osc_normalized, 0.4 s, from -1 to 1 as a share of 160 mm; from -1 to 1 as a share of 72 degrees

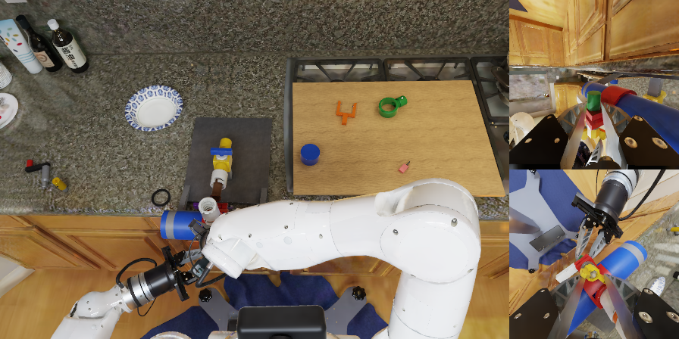R 287 164 131, 29 31 -91, 52 74 42, 29. L 285 176 49, 43 -90 -1, 90 43 -2, 24. Camera -12 0 1031, 49 6 -87, 0 -100 -7

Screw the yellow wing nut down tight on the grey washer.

[-0.012, 0.006, -0.002, 0.143, 0.164, -0.461, 0.30, 0.000, -0.002, 0.002, 0.000, 0.000, 0.000, 1.00]
